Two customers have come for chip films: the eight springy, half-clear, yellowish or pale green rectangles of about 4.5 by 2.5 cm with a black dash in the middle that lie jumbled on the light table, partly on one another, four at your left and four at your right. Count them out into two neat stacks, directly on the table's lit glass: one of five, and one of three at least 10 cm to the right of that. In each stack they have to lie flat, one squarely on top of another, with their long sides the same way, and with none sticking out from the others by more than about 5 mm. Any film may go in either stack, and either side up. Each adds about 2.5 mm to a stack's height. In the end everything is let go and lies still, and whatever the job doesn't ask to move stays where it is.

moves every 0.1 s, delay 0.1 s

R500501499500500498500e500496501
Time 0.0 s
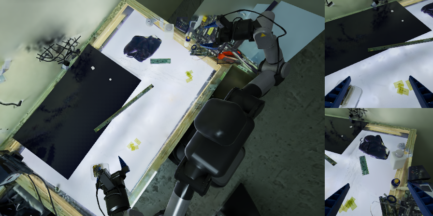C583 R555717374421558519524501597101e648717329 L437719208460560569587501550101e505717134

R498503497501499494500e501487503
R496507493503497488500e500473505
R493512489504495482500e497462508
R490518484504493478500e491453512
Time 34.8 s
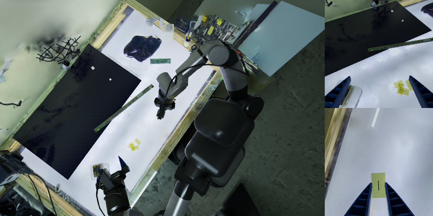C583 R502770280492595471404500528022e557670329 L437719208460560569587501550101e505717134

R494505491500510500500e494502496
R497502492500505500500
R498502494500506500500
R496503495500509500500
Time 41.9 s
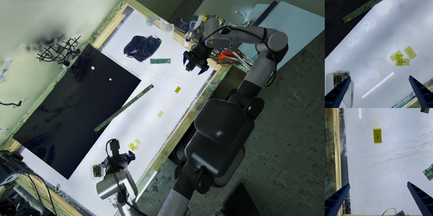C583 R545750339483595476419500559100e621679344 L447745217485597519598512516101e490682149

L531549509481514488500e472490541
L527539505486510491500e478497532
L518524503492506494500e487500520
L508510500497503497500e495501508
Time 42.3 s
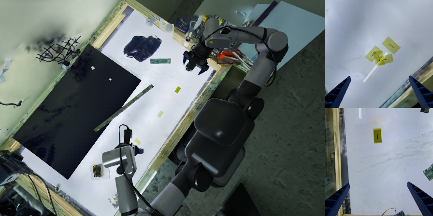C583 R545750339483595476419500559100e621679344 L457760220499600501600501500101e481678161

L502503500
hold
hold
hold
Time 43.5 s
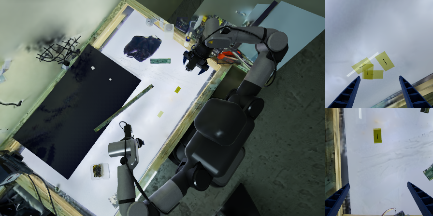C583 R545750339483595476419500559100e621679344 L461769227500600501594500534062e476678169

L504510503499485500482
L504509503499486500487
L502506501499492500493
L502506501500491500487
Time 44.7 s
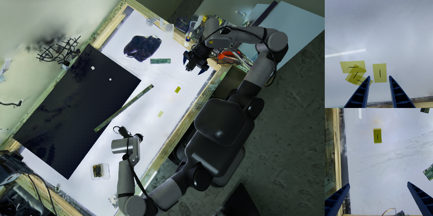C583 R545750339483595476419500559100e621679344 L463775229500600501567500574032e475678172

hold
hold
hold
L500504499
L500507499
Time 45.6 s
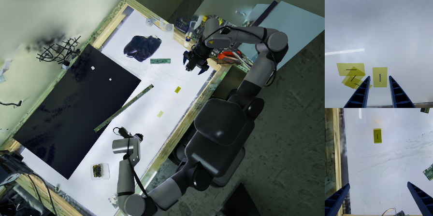C583 R545750339483595476419500559100e621679344 L463779229500600501566500575032e474679173

L501503499499500500485
L501502499499500500485
L501501500500501499491
L501500500500500499495
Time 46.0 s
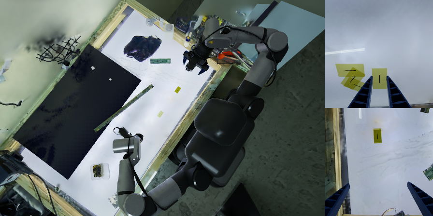C583 R545750339483595476419500559100e621679344 L463779229500600500566500575024e474679173

L500499500500499500495
L500499500500500500495
L500496500500500500505
L500493500
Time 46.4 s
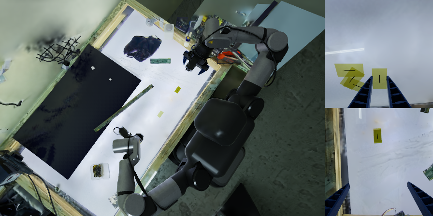C583 R545750339483595476419500559100e621679344 L463779229500600500566500575024e474679173

L499487501
L500482501
L499488501
L499495501
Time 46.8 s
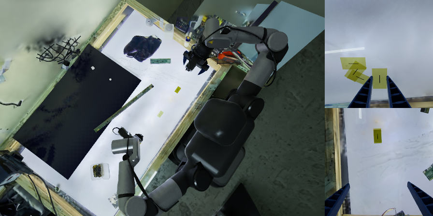C583 R545750339483595476419500559100e621679344 L463774229500600500566500575024e475678172

hold
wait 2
L500499504500503500500e499499504
L503498514500511501500e496498514
L507497527500521502500e493496526
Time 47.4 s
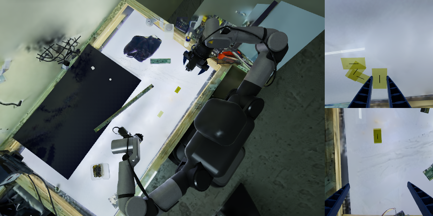C583 R545750339483595476419500559100e621679344 L464774230500600500569500573024e475677174

L512496539500531502500e492495537
L518496548500537502500e493495546
L527497553500541501500e495496553
L535499554499544500500e499497556
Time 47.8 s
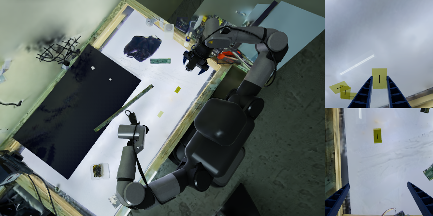C583 R545750339483595476419500559100e621679344 L471772249498600500597502525024e473676191

L541501551499545500500e504499556
L545503546500543500500e508500553
L546504539500539499500e510501547
L543504531499533498500e511502541
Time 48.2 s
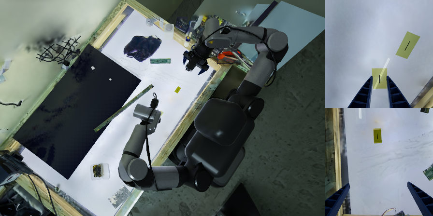C583 R545750339483595476419500559100e621679344 L486773265498600500595502470024e474675210

L534504522500525498500e510503531
L521502513500514499500e506502518
L508501505500505500500e503501508
L502500502
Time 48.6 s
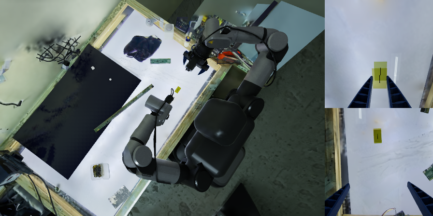C583 R545750339483595476419500559100e621679344 L498775273500600500582500442024e477676221

hold
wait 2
L500503500
L501506499
L501508499
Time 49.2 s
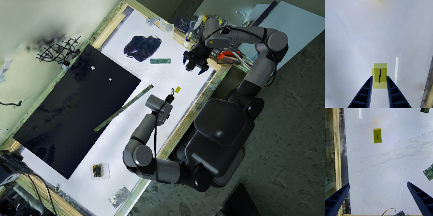C583 R545750339483595476419500559100e621679344 L498775274500600501581500442024e477676222

L501509498
L500508498
L500506498
L500504499500499500514e496508500
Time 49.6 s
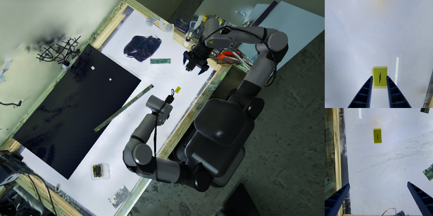C583 R545750339483595476419500559100e621679344 L498778274500600500581500442024e477678222

L501502499500499500509e496507499
L502501499
hold
hold
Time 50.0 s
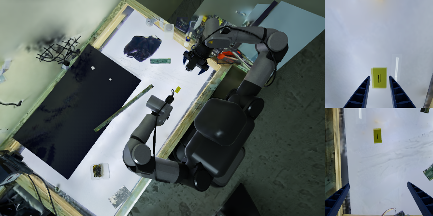C583 R545750339483595476419500559100e621679344 L498778273500600500582500442033e476679222

hold
L500497500
L500493500
L500489500
L500486501
L500491501
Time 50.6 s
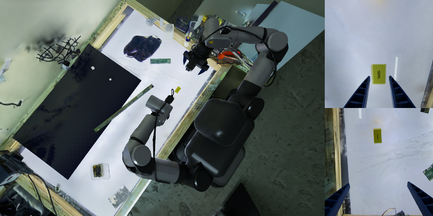C583 R545750339483595476419500559100e621679344 L498776273500600500582500443033e476678221

L500496502
hold
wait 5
L498500499e500500499
L493499496500502500500e498499495
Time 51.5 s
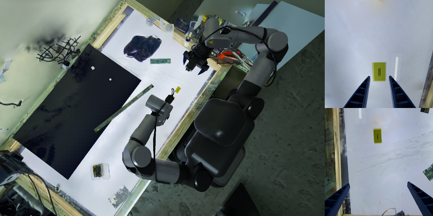C583 R545750339483595476419500559100e621679344 L498774273500600500582500442033e476677220

L485498492500505501500e496498489
L478499487500506501500e495498483
L472499482499508502500e494498478
L468499478499509502500e493498473
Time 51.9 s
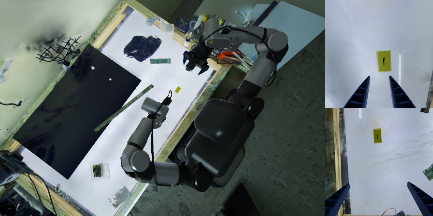C583 R545750339483595476419500559100e621679344 L490773269498600501575502434033e474676213

L467499473500510502500e493498469
L466500468499511501500e494498464
L467500466499512501500e496499463
L468501463499511501500e497500461
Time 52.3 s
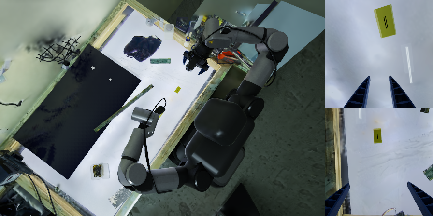C583 R545750339483595476419500559100e621679344 L478772259496600501564503423033e472675202

L471503459498512500500e499501460
L475504458498513499500e501502460
L479504458499512499500e504503460
L483505459499511499500e506504461
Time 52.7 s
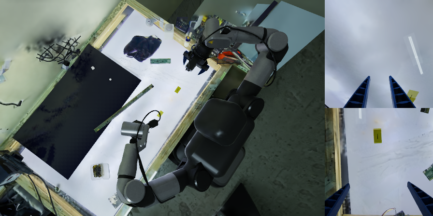C583 R545750339483595476419500559100e621679344 L466772243496600500547502412033e473675186

L487505461499511498500e507505464
L491506464499511498500e508505467
L494506467500509498500e509505471
L497506472500508498500e508505475
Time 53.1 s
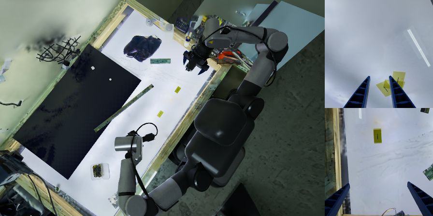C583 R545750339483595476419500559100e621679344 L461774229498600500531500405033e475677172

L498505478500506499500e507504481
L500505483500505499500e505503486
L501503490e503502492
L501501497e501501497
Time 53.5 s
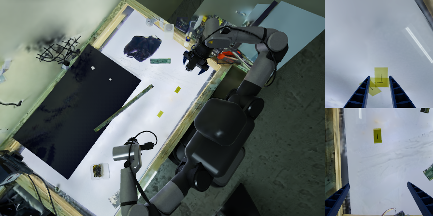C583 R545750339483595476419500559100e621679344 L460775221500600500522500403033e478678165

hold
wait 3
L500504499
L500508499
L500509499
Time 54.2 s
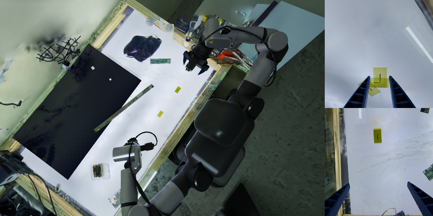C583 R545750339483595476419500559100e621679344 L460776220500600501522501402033e478679164

L501508499
L501506499
L500505499
L500503499499500500485
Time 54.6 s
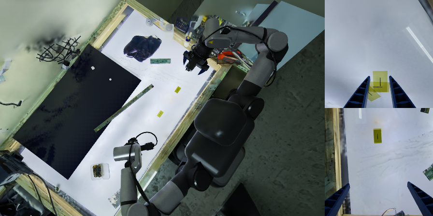C583 R545750339483595476419500559100e621679344 L460778220500600501522501402033e478679165

L500502499499500500485
L500501499500500500491
L500501498500500500495
L500501498500500499495
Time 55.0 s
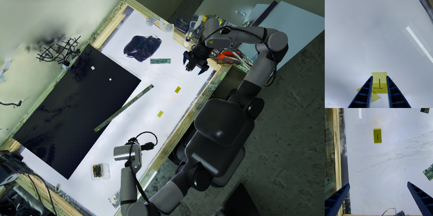C583 R545750339483595476419500559100e621679344 L460779220499600500522500402023e478679165

L501501499500500499495
L500497499500499500505
L500494499
L500487500
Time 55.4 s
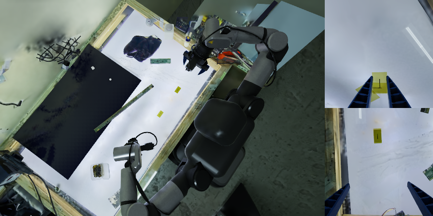C583 R545750339483595476419500559100e621679344 L460778220500600500522500403023e478679165

L500482502
L500487503
L499495502
L500498501
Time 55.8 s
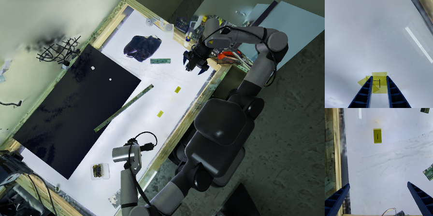C583 R545750339483595476419500559100e621679344 L460774220500600500522500403023e479678164

L500498501
L500498501
L500499502
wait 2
L500499502e499499502
L501498507500498500500e497498507
L501498513500495500500e495497513
L502497520500493501500e493496519
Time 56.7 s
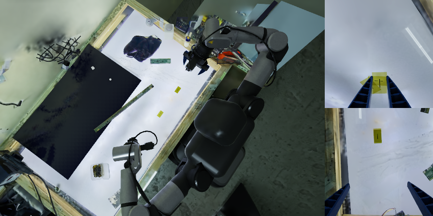C583 R545750339483595476419500559100e621679344 L461773222500600500525500403023e478677167

L503497527500492501500e492495524
L506496532501491501500e492494529
L509497535501490501500e493493532
L513497538501489501500e494493537
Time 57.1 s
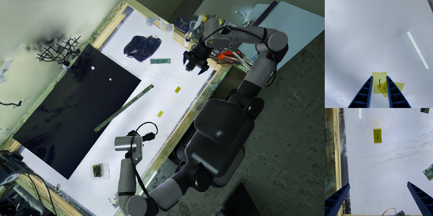C583 R545750339483595476419500559100e621679344 L463772235499600500539501408023e475675178

L517497541501488501500e495493540
L521498542501488501500e497494542
L525499542501488501500e500494544
L528500540500487500500e503495544
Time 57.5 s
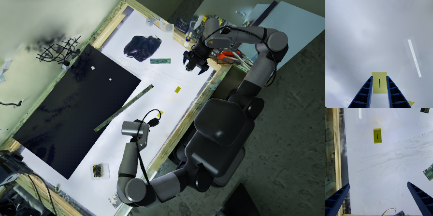C583 R545750339483595476419500559100e621679344 L472772251498600501556502417023e473673194

L531501538500487499500e505497543
L533503535501488499500e507498540
L534504531500489500500e509498538
L533504526500490500500e510499535
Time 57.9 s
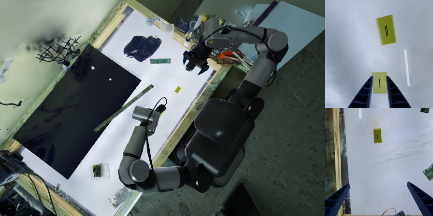C583 R545750339483595476419500559100e621679344 L485773266498600501571502430023e476672210

L531504523500491499500e511500530
L527504518500492499500e510500526
L523504514500493499500e509501521
L518503510499495499500e507501516
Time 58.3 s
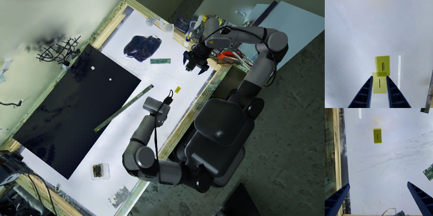C583 R545750339483595476419500559100e621679344 L497775273500600500580500439023e479672221

L510501506500497500500e505501510
L503500503e502500504
hold
hold
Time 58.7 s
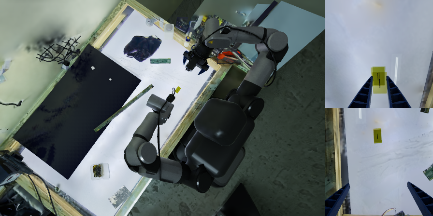C583 R545750339483595476419500559100e621679344 L500775275500600500581500442023e480672224

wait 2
L500504501
L499507502
L499508500
L498507499
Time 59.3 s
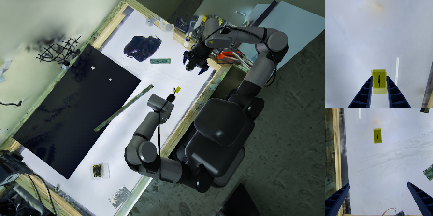C583 R545750339483595476419500559100e621679344 L500777275500600501581500441023e480673225

L499504499499500500514e495508500
L499502499499500500509e495508499
hold
hold
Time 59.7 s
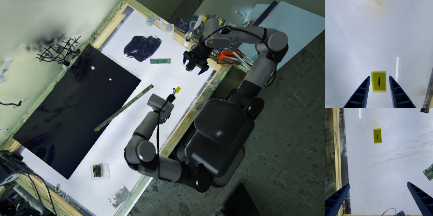C583 R545750339483595476419500559100e621679344 L500778275500600500580500441033e479675225

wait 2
L499497499
L500493499
L501489500
L501486501
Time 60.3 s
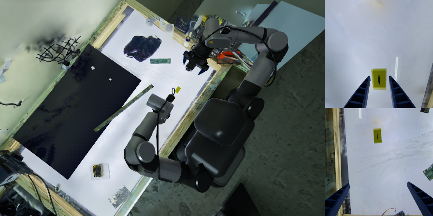C583 R545750339483595476419500559100e621679344 L499776275500600500581500441032e479674224

L500491501
L500496502e497503498
Le497504499
hold
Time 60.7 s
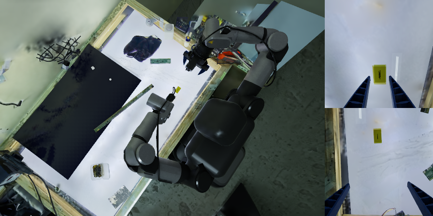C583 R545750339483595476419500559100e621679344 L499773275500600500581500441032e479674223

hold
hold
L495500499e498500496
L482498494e494500487
L464497485501501501500e489500474
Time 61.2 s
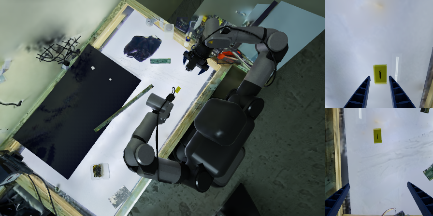C583 R545750339483595476419500559100e621679344 L498773275500600500580500441032e478674221

L449497475501502502500e486500462
L442498464e486501454
L439500454500502501500e488502447
L441502444499502501500e492504443
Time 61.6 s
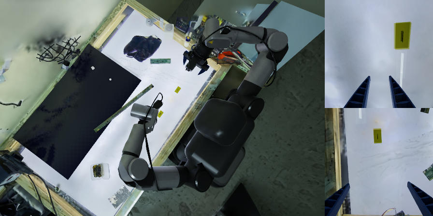C583 R545750339483595476419500559100e621679344 L477771264498600502578503437032e474674206

L448505437499501500500e497506442
L457507435499501498500e501507444
L467508436498501498500e505508449
L476508444498501498500e507508458
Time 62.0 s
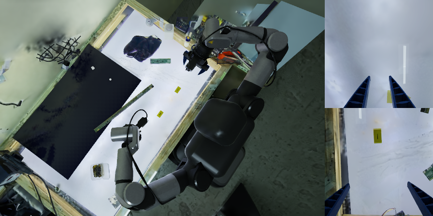C583 R545750339483595476419500559100e621679344 L456773239498600501575502434032e473676183

L486507457e507506468
L493505473e506503480
L499502489e502501492
L501501497
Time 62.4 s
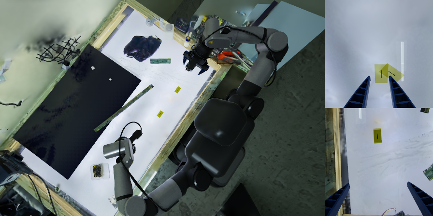C583 R545750339483595476419500559100e621679344 L451775224500600500575500434032e475678171

hold
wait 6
L500504500
L500507500
L501508500
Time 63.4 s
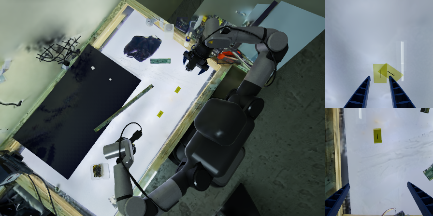C583 R545750339483595476419500559100e621679344 L451776224500600500575500434032e475679171

L501508499
L500507499
L500505499
L500503500500500500485
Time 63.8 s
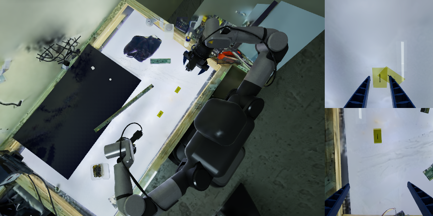C583 R545750339483595476419500559100e621679344 L451778223500600500575500434032e475679172

L500501500500500500485
L500501500500500500492
L500501500500500500495
L500501500500500499495
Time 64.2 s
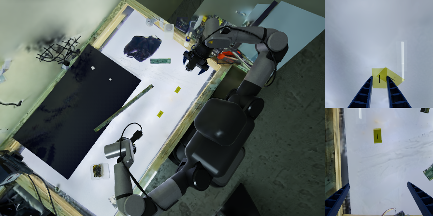C583 R545750339483595476419500559100e621679344 L451779223500600500575500433023e474679172

L500501500500500499495
L500497499500500500505
L501493499
L500486500
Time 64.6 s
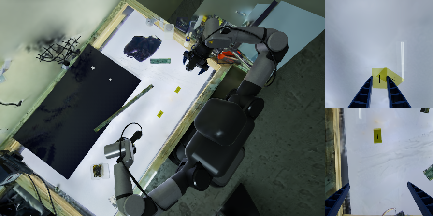C583 R545750339483595476419500559100e621679344 L451778223500600500574500433023e475679171

L499482502
L499487503
L498494503
L499497502
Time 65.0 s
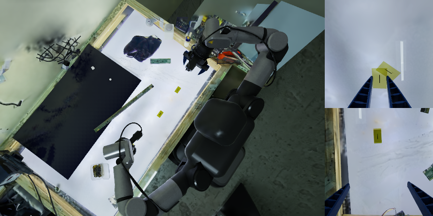C583 R545750339483595476419500559100e621679344 L451774223500600500574500433023e476678170

L499498502
L499498502
L499498502
L499498501
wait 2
